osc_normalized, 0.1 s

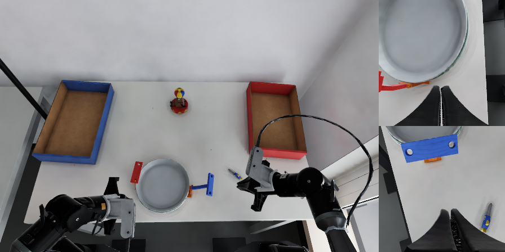R 187 -180 143, 14 57 -81, 94 -33 -6, 6. L 142 161 122, 30 -36 -88, -95 2 -32, 5. Camera -3 1 850, 48 -3 -87, 1 -100 3

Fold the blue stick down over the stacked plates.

[0.000, 0.000, 0.000, 0.000, 0.000, 0.000, 0.86, 0.012, 0.017, 0.002, -0.043, 0.036, 0.024, 0.89]
